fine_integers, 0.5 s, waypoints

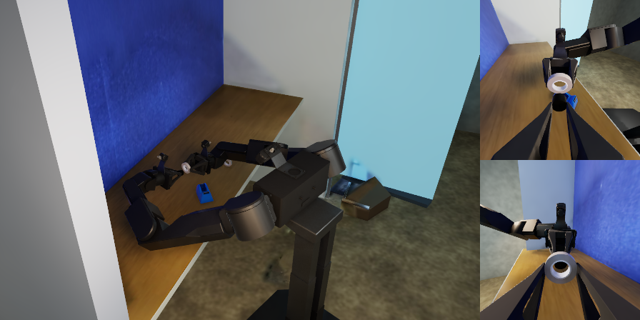R 653 -18 177, 0 97 24, 100 0 0, 47. L 653 40 175, 0 -96 -29, -100 0 1, 22. Base. Camera -512 926 1230, 56 -61 -56, -74 -68 0
65278,-1849,17725,-10249,-10308,-13178,4655,65268,4036,17501,14312,-14152,10483,2212,0,0,0

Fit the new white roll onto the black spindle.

65283,-1853,17729,-10384,-10217,-13112,305,65365,3324,17486,14312,-14152,10483,0,0,-1,-4
